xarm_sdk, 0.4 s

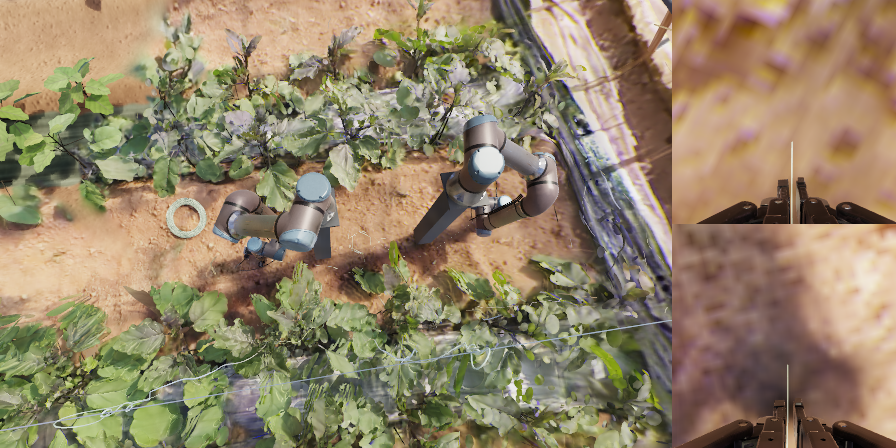R -1 -645 84, 3 -1 -100, -97 26 -4, 9. L -71 677 95, -8 0 -100, 90 44 -7, 8. Camera 475 -292 2102, -30 4 -95, 14 99 0
right.set_servo_cartesian([-1.3, -644.6, 84.4, -177.9, -0.2, -105.1])
right.set_gripper_position(90)
left.set_servo_cartesian([-70.5, 676.7, 94.8, -175.9, -1.9, 115.8])
left.set_gripper_position(80)

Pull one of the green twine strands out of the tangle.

right.set_servo_cartesian([0.3, -643.5, 80.6, -177.9, 0.0, -105.1])
right.set_gripper_position(88)
left.set_servo_cartesian([-70.8, 675.6, 91.0, -175.8, -1.8, 115.8])
left.set_gripper_position(82)
